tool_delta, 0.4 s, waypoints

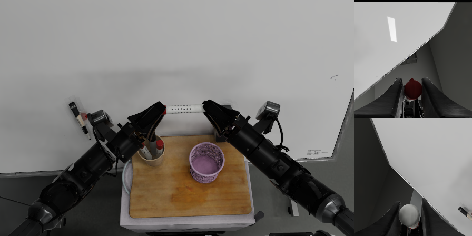R 58 524 272, -74 -13 66, 1 98 20, 17. L -50 526 264, 69 -15 70, 1 -98 -21, 18. Camera 813, -2 90 43, 100 2 0

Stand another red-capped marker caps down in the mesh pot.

R497500492496501491485 L497493468505506514524
